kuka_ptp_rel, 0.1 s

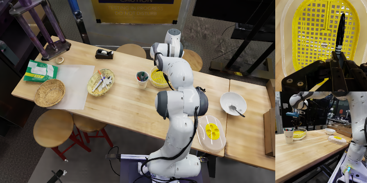R joints -3 25 0 -94 1 119 69, 670 -29 97, -1 -1 -100, 95 30 -1, 9. Camera -113 175 1202, 47 0 -88, 0 -100 0

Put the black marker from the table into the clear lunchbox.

PTP_REL {A1 -0.20, A2 0.03, A3 0.23, A4 -0.01, A5 -0.12, A6 0.03, A7 0.05}
GRIP(0.1)
